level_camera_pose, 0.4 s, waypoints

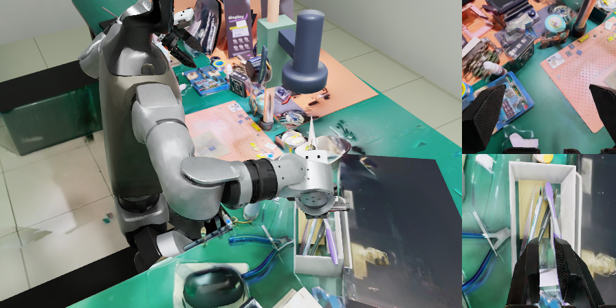R 147 629 538, 20 89 42, 98 -17 -11, 13. L -100 587 1049, 74 67 -11, -15 0 -99, 82. Camera 731, -1 67 74, 100 2 0
R537657385520589542598483489013 L475647512574567489485500401082

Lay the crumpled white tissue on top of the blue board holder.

L460670524541590486463502407082
